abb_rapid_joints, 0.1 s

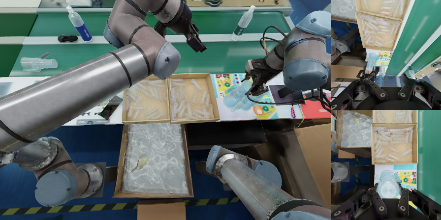R joints 67 -108 119 -102 -89 68, 379 -401 225, 1 0 -100, 100 0 1, 63. L joints 39 -76 85 -140 -110 23, 491 -155 389, 12 -70 -71, 99 17 0, 87. Camera 77 0 755, 36 -3 -93, -4 -100 2
T_ROB_R: MoveAbsJ [66.9,-107.9,119.3,-101.5,-89.5,67.8], vmax, fine, tool0;
T_ROB_R: g_MoveTo 62.9;
T_ROB_L: MoveAbsJ [39.1,-75.9,85.4,-140.1,-110.0,22.5], vmax, fine, tool0;
T_ROB_L: g_MoveTo 87.2;

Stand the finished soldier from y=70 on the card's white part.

T_ROB_R: MoveAbsJ [67.3,-107.0,122.2,-105.2,-89.4,68.2], vmax, fine, tool0;
T_ROB_R: g_MoveTo 22.9;
T_ROB_L: g_MoveTo 87.6;
